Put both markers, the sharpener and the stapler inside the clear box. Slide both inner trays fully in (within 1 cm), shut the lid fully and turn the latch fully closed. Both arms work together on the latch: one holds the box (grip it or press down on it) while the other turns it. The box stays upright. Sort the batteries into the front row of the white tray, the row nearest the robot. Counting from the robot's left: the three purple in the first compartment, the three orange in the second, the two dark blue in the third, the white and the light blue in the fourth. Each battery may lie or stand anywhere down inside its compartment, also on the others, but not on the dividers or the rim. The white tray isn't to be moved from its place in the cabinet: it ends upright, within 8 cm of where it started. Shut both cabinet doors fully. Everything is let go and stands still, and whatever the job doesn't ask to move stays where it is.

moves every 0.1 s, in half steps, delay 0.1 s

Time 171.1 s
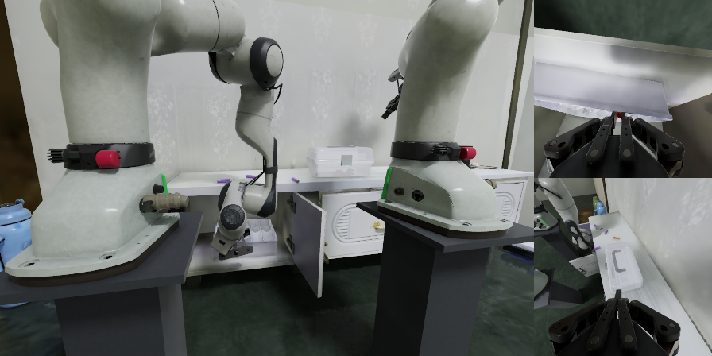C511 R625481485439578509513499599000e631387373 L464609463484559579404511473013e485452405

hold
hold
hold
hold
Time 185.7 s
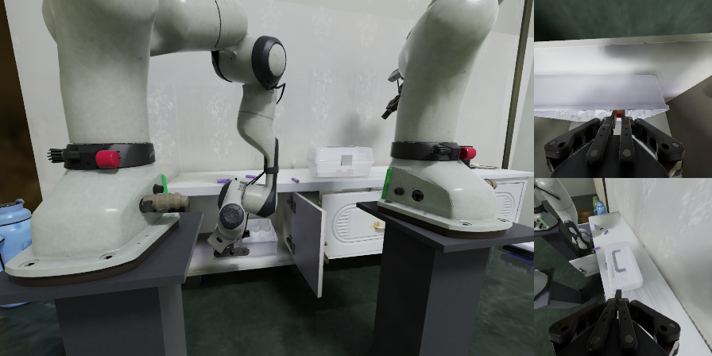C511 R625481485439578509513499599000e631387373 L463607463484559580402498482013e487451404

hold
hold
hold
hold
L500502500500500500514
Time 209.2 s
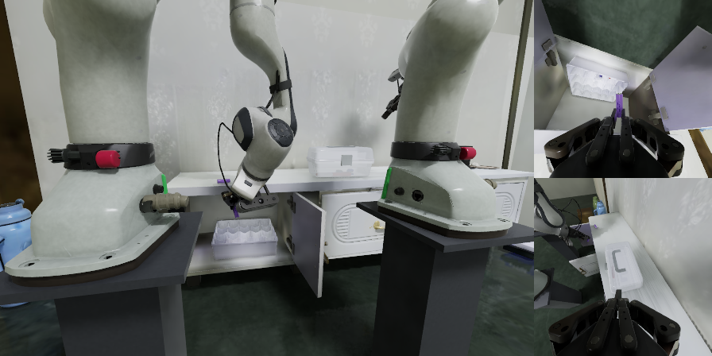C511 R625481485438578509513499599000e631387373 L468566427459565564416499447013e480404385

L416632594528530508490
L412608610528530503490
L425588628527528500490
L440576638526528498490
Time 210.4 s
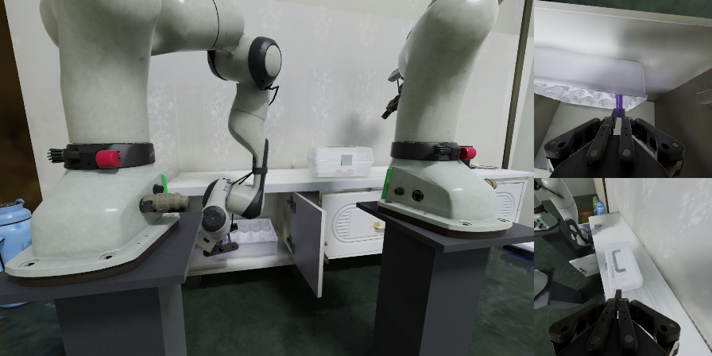C511 R625481485438578509513499599000e631387373 L452603464485553583404512475013e484450406

L490542477484498501490
L487534477488498501490e496516503
L486528479490498502490
L486526479490496502490
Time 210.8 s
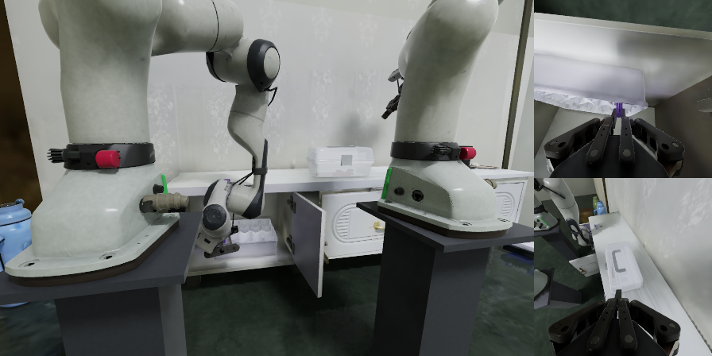C511 R625481485438578509513499599000e631387373 L452605464486556582404512475013e483451407

L486524479492496503490
L487522482492498503490
L488518485495498502490
L489514490
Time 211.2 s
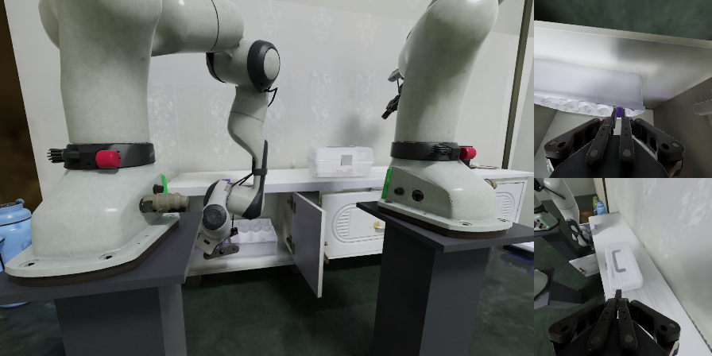C511 R625481485438578509513499599000e631387373 L451608462485558580404511474013e483452407

L494508495
hold
hold
L502496501
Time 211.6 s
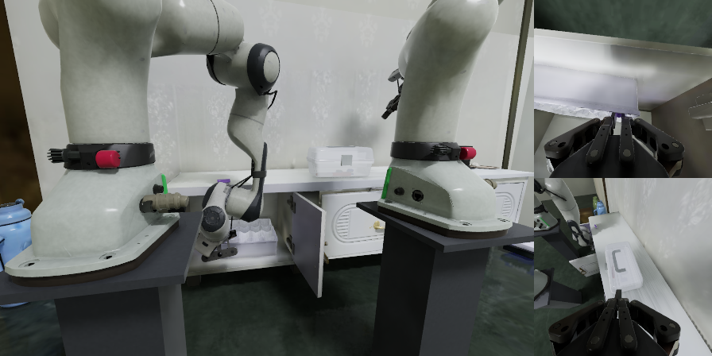C511 R625481485438578509513499599000e631387373 L450609461485559579404510474013e483453407

L502496501
L500496500
L500496500
L500496500
L500496500
L500496500
L500496500
L500496500500498500514
L500496500500498500507
L500494500500500500507
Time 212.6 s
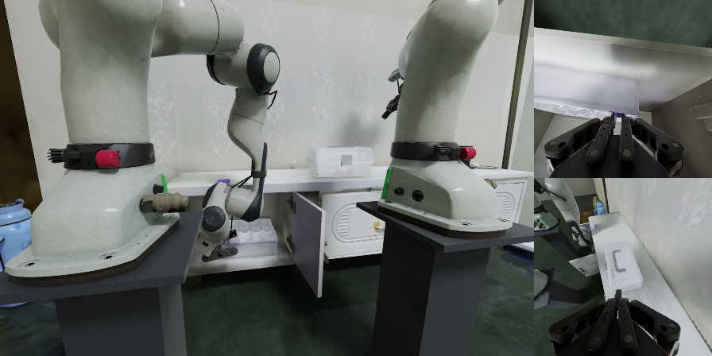C511 R625481485438578509513499599000e631387373 L451609461485559579404510474021e483453407

L500494500
L508464484500492500500
L514432469498486499500e517428480
L531410431498466495500
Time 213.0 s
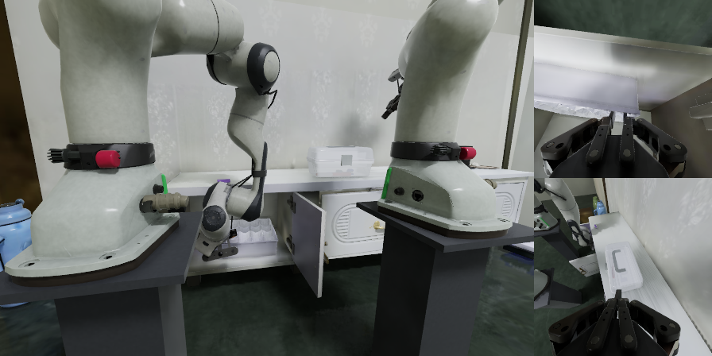C511 R625481485438578509513499599000e631387373 L450607461482559579405511471020e484450406

L551394396496450491500
L565396374494440490500
L568400369492436489500
L556400378488436489500
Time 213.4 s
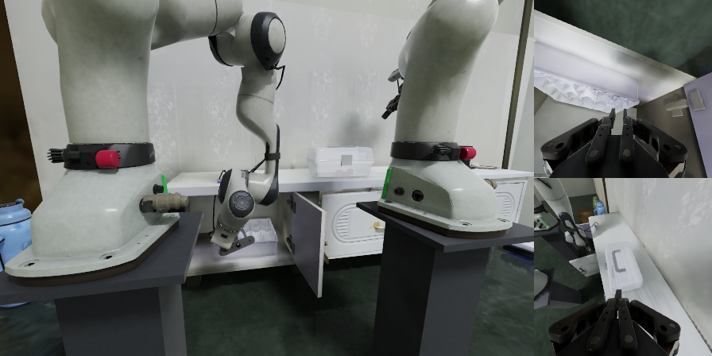C511 R625481485438578509513499599000e631387373 L459595445463562569420516442020e486436401

L544402388482436486500
L531394401475438483500
L523386413470438480500
L514372426465440475500
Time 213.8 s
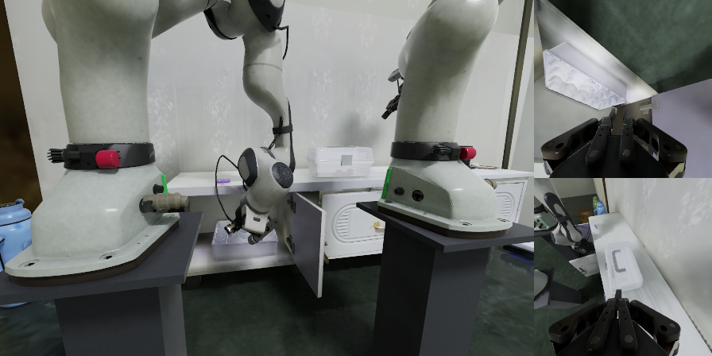C511 R625481485438578509513499599000e631387373 L469583429449573546447516417020e482418396

L507362434465442473500
L501354446466444469500
L495348453469446468500
L485348472475448465500
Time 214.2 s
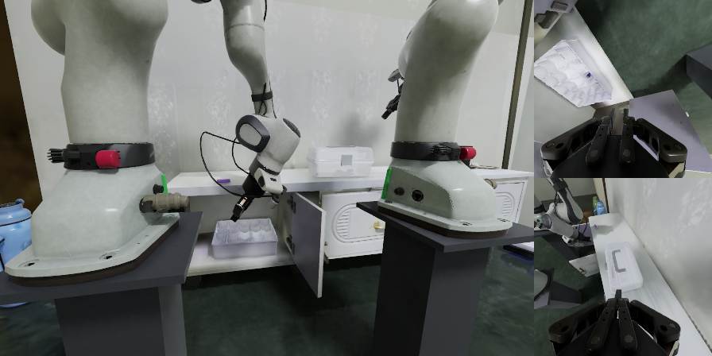C511 R625481485438578509513499599000e631387373 L473565421452587515480506402020e466398389

L475350487481450463500
L455356522490450459500
L439362549498452456500
L423380575505454455500
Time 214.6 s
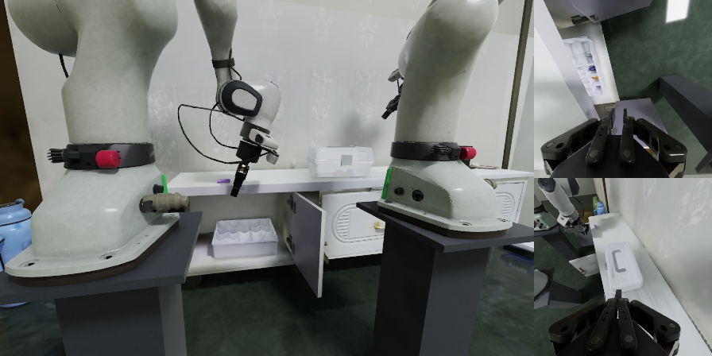C511 R625481485438578509513499599000e631387373 L471544425472596496511499401020e450383376

L413398590510458458500
L422430581509466464500
L436460572508474471500
L459494549504484479500
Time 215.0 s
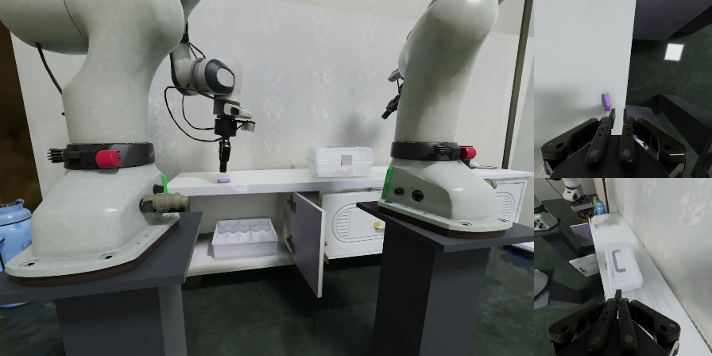C511 R625481485438578509513499599000e631387373 L458530440494600499533501406020e441377364

L476518533501490485500
L492524516497498492500
L501524507496502495500
L505522503495504497500
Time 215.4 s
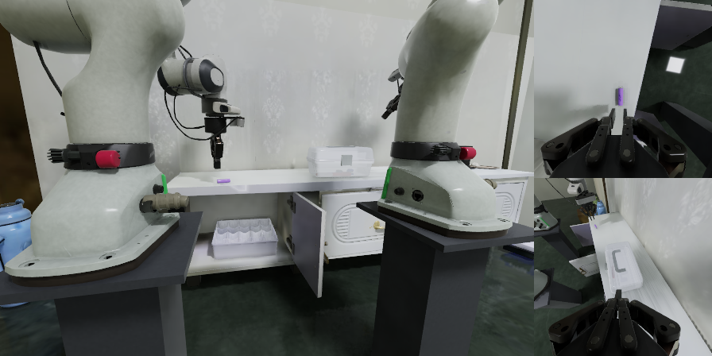C511 R625481485438578509513499599000e631387373 L455530444499600502539502408020e440377364

L505518503495504497500
L504514505495504497500
L504514505495504497500
L504512505495504497500
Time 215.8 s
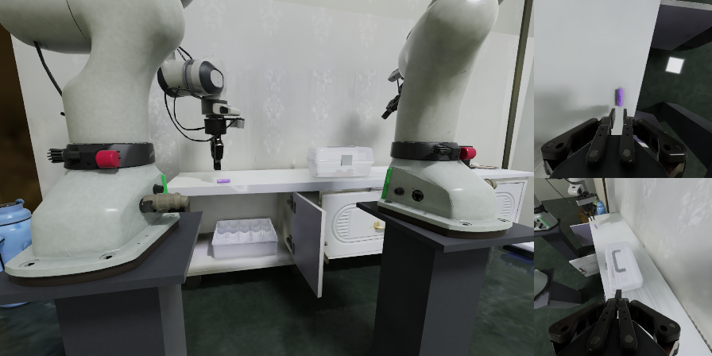C511 R625481485438578509513499599000e631387373 L455531444500600501538501408020e440378366

L503510504
L501506503
hold
hold
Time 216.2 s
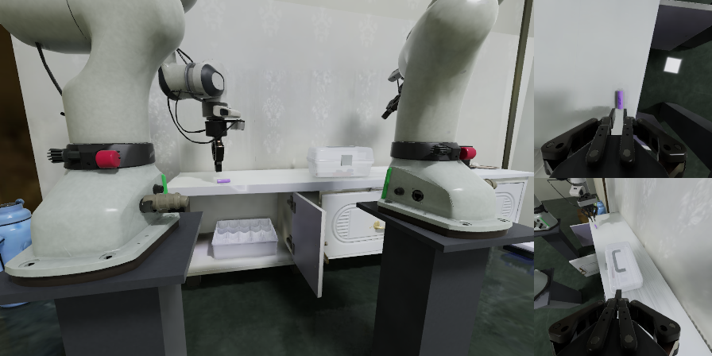C511 R625481485438578509513499599000e631387373 L456533444501600500537499407020e440378368

L497496496
L498496495
L500496496
L499496497
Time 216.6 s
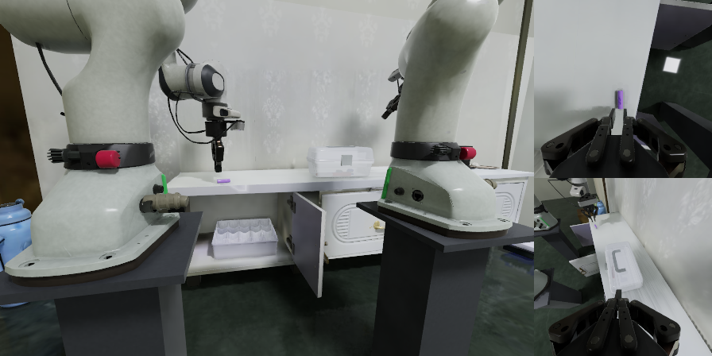C511 R625481485438578509513499599000e631387373 L455533444500600499537499407020e439379369

L499496497
L499496497
L499496497
L499518497502500501510
L499540497502502501510
L499554497502502501509
L498564499
L497562501
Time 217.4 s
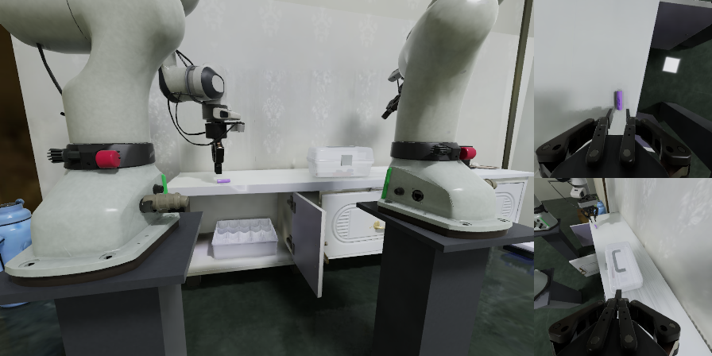C511 R625481485438578509513499599000e631387373 L455536444501600498536498407030e439380372

L499556502
L502540505
L503526508
L504516509
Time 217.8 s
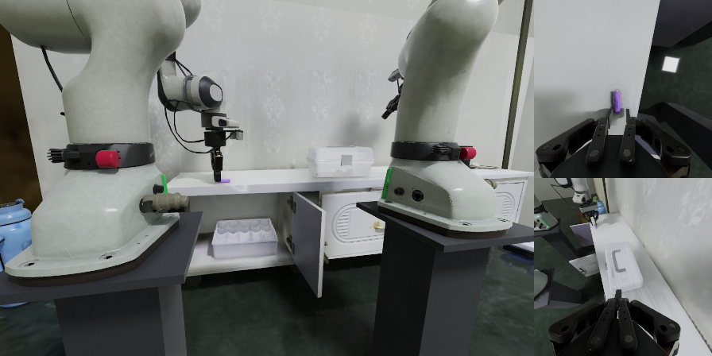C511 R625481485438578509513499599000e631387373 L455542443501600498536497407030e439382376

L505510512
L505510512
L504510509
L505512507
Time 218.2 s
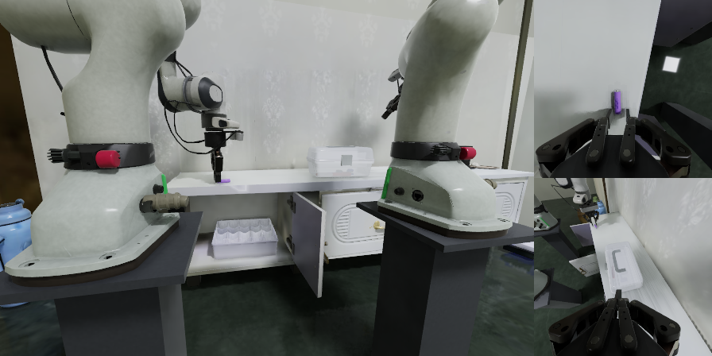C511 R625481485438578509513499599000e631387373 L455542443501600499536499407030e439382377

L504510505
L503508504
L501504503
hold
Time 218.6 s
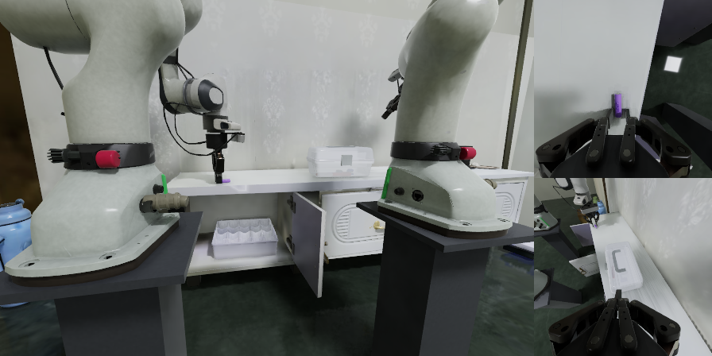C511 R625481485438578509513499599000e631387373 L456543444500600499536499407030e439383379

hold
hold
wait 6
L498496499500500500470
L498496499500500500470
